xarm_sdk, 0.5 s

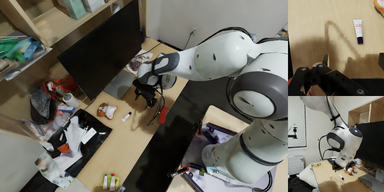R 510 -12 133, 11 52 -84, 98 -20 0, 84. Camera 291 279 921, 26 -39 -88, -83 -56 0
arm.set_servo_cartesian([510.0, -11.7, 133.2, 179.9, -32.4, 78.3])
arm.set_gripper_position(814)

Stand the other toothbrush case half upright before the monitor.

arm.set_servo_cartesian([533.5, -164.1, 125.9, 180.4, -31.7, 71.1])
arm.set_gripper_position(813)
